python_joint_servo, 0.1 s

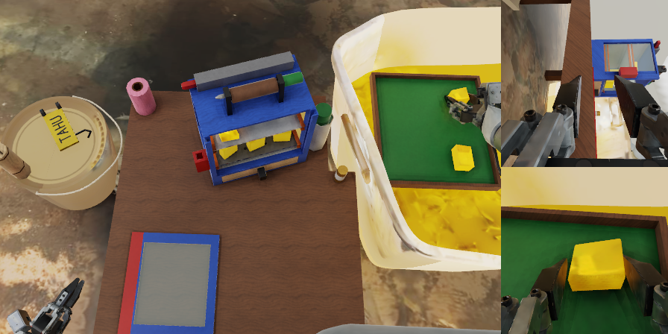R joints -156 -40 71 67 111 12 -2, 696 -403 52, 80 14 -59, 18 -98 0, 50. L joints 101 -40 -14 -55 -113 22 83, 226 455 3, 89 -45 0, 0 0 100, 29. Camera 94 79 969, 40 1 -92, 4 -100 0
right.servo_j([-2.717, -0.701, 1.244, 1.171, 1.939, 0.217, -0.031])
right.gripper.move(0.050)
left.servo_j([1.755, -0.694, -0.236, -0.953, -1.981, 0.378, 1.455])
left.gripper.move(0.029)

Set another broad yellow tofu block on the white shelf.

right.servo_j([-2.716, -0.699, 1.243, 1.174, 1.938, 0.218, -0.030])
right.gripper.move(0.045)
left.gripper.move(0.030)
